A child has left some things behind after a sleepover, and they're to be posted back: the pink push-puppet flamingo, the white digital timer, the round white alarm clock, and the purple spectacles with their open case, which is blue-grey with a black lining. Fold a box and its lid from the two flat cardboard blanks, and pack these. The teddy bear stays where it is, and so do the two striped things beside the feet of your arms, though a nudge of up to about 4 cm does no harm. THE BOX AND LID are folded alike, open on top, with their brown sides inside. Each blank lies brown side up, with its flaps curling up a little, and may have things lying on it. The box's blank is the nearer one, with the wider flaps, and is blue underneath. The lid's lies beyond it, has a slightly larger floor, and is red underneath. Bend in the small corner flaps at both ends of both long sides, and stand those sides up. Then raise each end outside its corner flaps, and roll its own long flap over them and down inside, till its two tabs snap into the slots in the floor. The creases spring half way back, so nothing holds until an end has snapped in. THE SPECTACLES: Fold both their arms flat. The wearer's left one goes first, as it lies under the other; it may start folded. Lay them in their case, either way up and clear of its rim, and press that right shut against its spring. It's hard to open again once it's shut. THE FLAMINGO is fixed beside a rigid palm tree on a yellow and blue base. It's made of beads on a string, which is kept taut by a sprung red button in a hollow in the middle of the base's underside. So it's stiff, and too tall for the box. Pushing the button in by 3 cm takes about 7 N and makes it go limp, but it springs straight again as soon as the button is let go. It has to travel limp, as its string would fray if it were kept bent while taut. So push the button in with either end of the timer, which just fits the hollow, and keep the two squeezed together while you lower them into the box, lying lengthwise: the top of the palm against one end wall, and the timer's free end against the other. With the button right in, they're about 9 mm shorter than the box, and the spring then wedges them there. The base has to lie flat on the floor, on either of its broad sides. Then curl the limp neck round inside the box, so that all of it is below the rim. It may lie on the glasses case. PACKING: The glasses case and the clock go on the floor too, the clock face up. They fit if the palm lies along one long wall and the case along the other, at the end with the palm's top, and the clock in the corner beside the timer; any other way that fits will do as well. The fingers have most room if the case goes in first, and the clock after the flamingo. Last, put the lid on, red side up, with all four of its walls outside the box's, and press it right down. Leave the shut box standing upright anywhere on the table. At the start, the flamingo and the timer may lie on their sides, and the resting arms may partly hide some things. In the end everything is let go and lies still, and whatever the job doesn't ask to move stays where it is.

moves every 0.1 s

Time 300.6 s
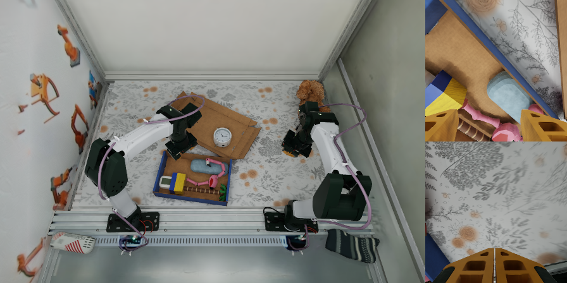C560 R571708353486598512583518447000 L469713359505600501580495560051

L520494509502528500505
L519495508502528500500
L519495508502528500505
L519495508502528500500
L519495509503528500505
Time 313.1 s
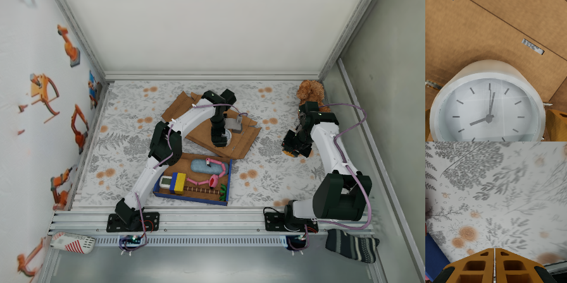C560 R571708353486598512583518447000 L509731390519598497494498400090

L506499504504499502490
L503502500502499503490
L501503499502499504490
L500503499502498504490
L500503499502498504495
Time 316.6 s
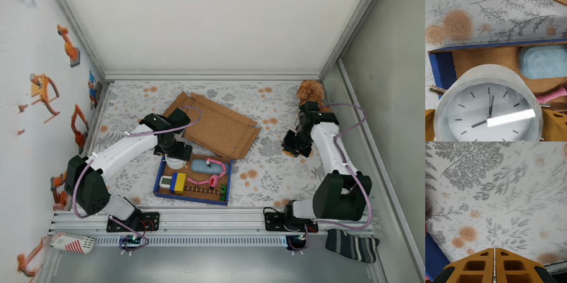C560 R571708353486598512583518447000 L460710354505599512597498476081

L491503505506493501500
L495501508507495500500
L497498511509496499500
L497497512509497499500
L497498512509497499500
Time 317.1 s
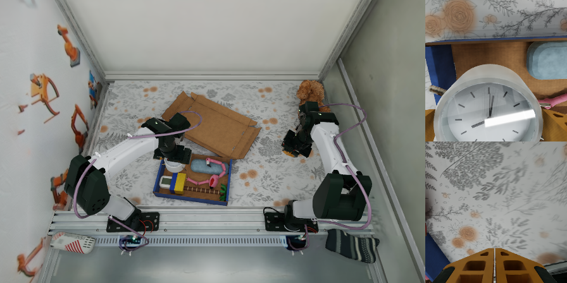C560 R571708353486598512583518447000 L459714353504599511598498479081

L497497511509497499500
L497494512509497499500
L497491512509497499500
L497489512509497499500
L497489511508497499500
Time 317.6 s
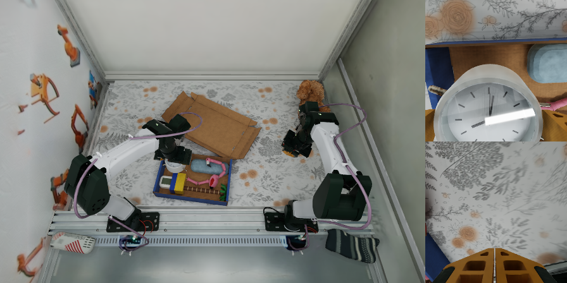C560 R571708353486598512583518447000 L459716353504599511598498479081

L496489510508497499500
L496489510508497500500
L496489510508497500500
L496489510508497500500
L496489510508497499500
L496489509507497499500
L497490508507498499500
L497492507506498500500
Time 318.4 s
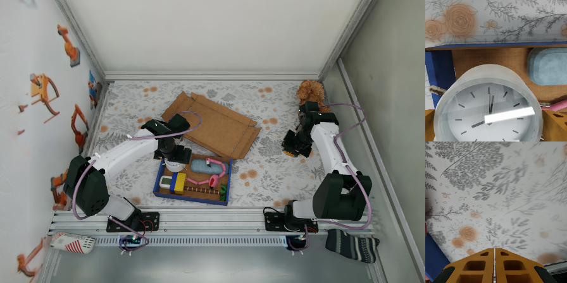C560 R571708353486598512583518447000 L459715354504599514598498480081

L497492507505498500500
L497492507505498500500
L498492506505498500500
L498492506505498499500
L498492506505498499500
L498492506505499499500
L498492506505499499500
L498492506505499499500
L498492506505499499500
L498492506505499499500
L498493506505499500500
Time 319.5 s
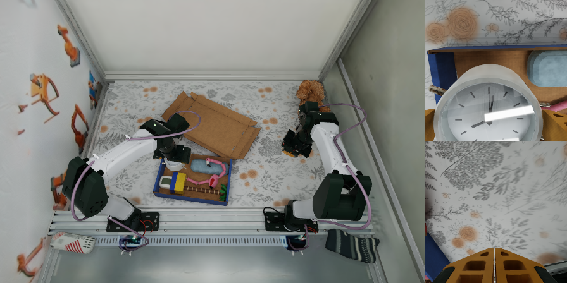C560 R571708353486598512583518447000 L458714355505599516598498481081

L498496505503499500500
L499499503
L500499502
L500499502
L500499502
L503509502
L506519503
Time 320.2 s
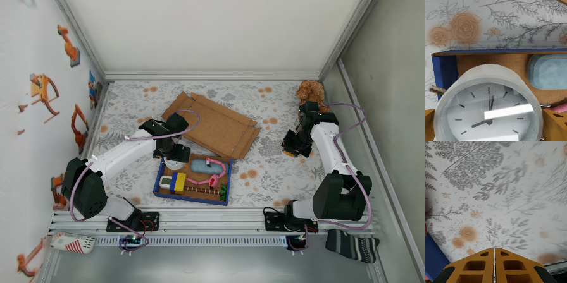C560 R571708353486598512583518447000 L458714355505598518598498481081

L505526503
L505528503
L505526505
L505524505
L505522504
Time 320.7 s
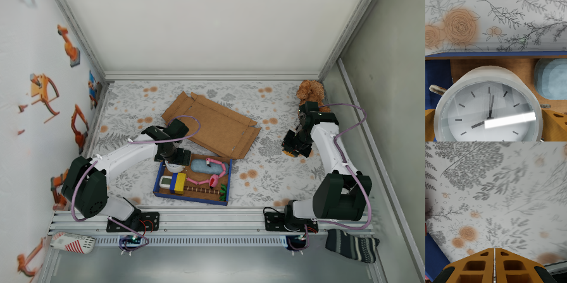C560 R571708353486598512583518447000 L458721356506598520598498481082

L505524502
L504524500
L503521498496500502500
L502521496496500502500
L502522494495500502500
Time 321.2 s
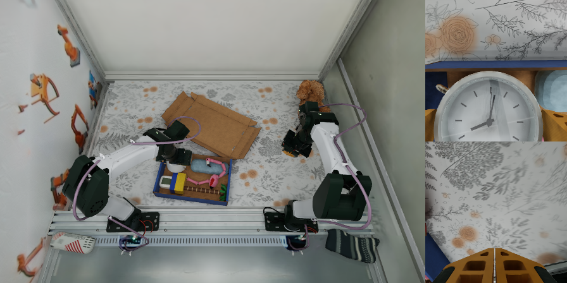C560 R571708353486598512583518447000 L459724357506597523598498482081

L501525495495500502500
L501527495495500502500
L501526495495500502500
L502526494495500502500
L502526494495500502500
L502526494495500502500
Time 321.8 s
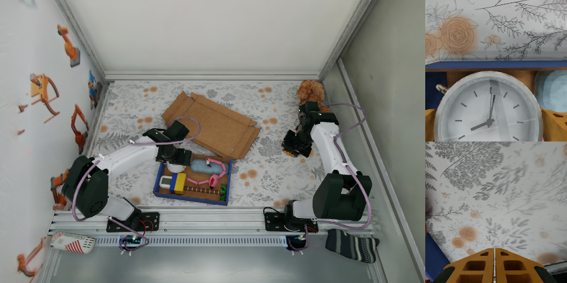C560 R571708353486598512583518447000 L459724357507597523598497482081

L501526495494500502500
L501526495494500503500
L501526494494500503500
L502526494494500503500
L501526494494500503500
L502520494499500502500
L502514494503500502500
L502508494507500501500
L502502494509500501500
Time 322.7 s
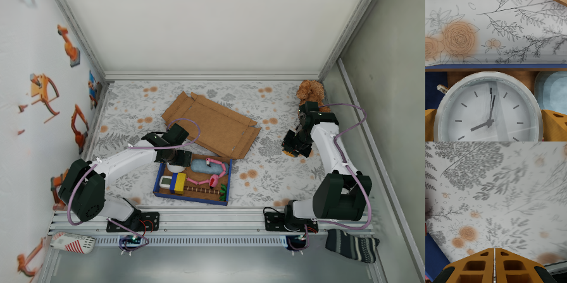C560 R571708353486598512583518447000 L459724357507595530598498482081

L502496494510501501500
L501491494510501501500
L501493496507500501500
L502495500505499500500
L502498502503499500500
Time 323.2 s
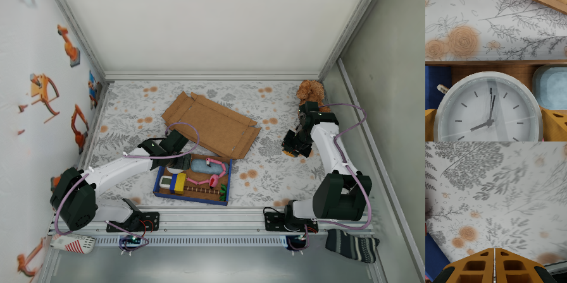C560 R571708353486598512583518447000 L458721356507592538598500481081

L503500502
L503500501
L503500501
L504500501
L504499502
L504498502
L504498502
L504498502
L504498502
L504498502
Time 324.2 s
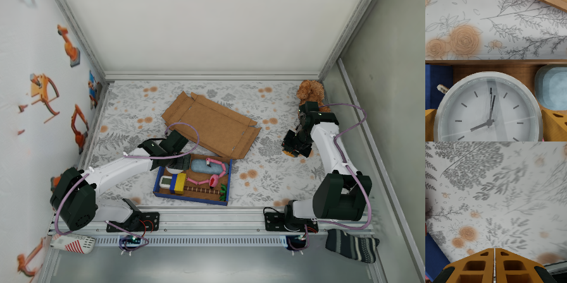C560 R571708353486598512583518447000 L458722355507592539598500482081

L504499502
L504499502
L502499501
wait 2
L501500502
L502501503
L502501504
